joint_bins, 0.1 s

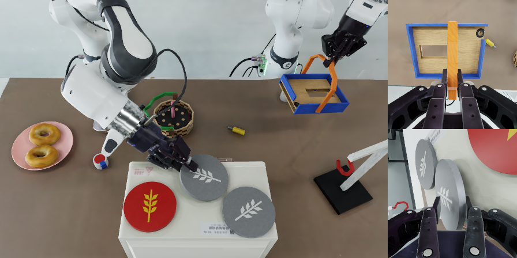R joints 17 21 5 -96 65 144 -3, 696 -26 233, 33 76 -57, -18 -54 -82, 36. L joints -24 -34 16 -128 1 99 -16, 394 384 314, 2 -13 -99, 17 -98 13, 15. Camera 1059 -40 887, -59 4 -80, 2 100 3

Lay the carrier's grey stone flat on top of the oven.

128 127 126 127 126 126 129 104 128 128 128 128 128 128 128 1
